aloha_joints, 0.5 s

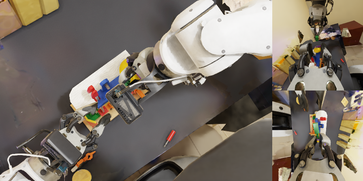R joints 56 -48 -28 -117 6 -27 47, 377 -50 374, 26 45 -85, 94 9 34, 7. L joints -36 -35 58 -119 30 -2 49, 355 38 374, 19 -98 10, -92 -21 -32, 24. Camera 208 46 1001, 22 -15 -96, -56 -83 0
[-0.629, -0.609, 1.010, -2.081, 0.522, -0.033, 0.860, 0.20, 0.975, -0.833, -0.491, -2.040, 0.109, -0.464, 0.827, 0.06]

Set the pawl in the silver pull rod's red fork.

[-0.589, -0.703, 0.939, -2.079, 0.442, 0.035, 0.823, 0.22, 0.975, -0.833, -0.491, -2.040, 0.109, -0.464, 0.827, 0.00]
